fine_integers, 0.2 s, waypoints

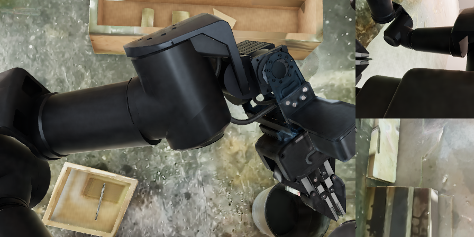R 565 -226 113, 95 16 -28, 16 -99 -2, 107. L 164 -41 259, -72 -53 -46, -60 80 1, 5. Camera 154 192 842, 20 -7 -98, -1 -100 7
56474,-22578,11262,-24201,-1706,-18156,10660,16373,-4097,25914,6531,-19646,3887,501

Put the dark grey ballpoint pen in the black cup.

56474,-22578,11262,-24201,-1706,-18156,10660,13738,-5185,25050,6389,-19460,3999,0
